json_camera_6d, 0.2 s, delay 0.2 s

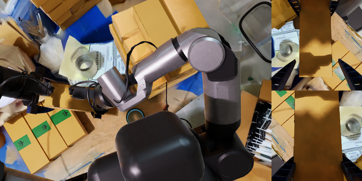R -161 40 909, -42 13 90, 11 -97 20, 85. L -312 16 862, 48 23 85, -11 97 -20, 102. Camera 1145, 0 -20 -98
{"right": {"position": [-0.161, 0.040, 0.909], "rotation": [-0.899, -0.184, -0.397, 0.112, -0.974, 0.199], "gripper": 0.085}, "left": {"position": [-0.312, 0.016, 0.862], "rotation": [0.871, -0.002, -0.492, -0.110, 0.974, -0.199], "gripper": 0.102}}

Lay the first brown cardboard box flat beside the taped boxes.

{"right": {"position": [-0.161, 0.040, 0.909], "rotation": [-0.899, -0.185, -0.397, 0.112, -0.973, 0.200], "gripper": 0.072}, "left": {"position": [-0.311, 0.011, 0.866], "rotation": [0.878, 0.011, -0.479, -0.121, 0.972, -0.201], "gripper": 0.102}}
